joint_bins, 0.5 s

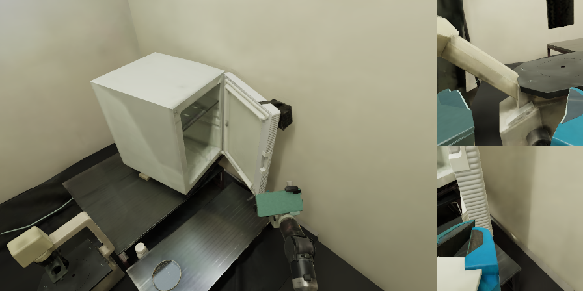R joints -50 49 -52 13 30 125, 245 -527 300, 63 -68 -38, -73 -68 -1, 0. L joints -2 88 -35 0 -50 148, 509 233 210, 100 -9 3, -8 -98 -15, 143. Camera 34 5 1041, 50 -56 -66, -76 -65 -1

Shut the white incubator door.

94 168 107 193 124 58 0 128 128 128 128 128 128 255
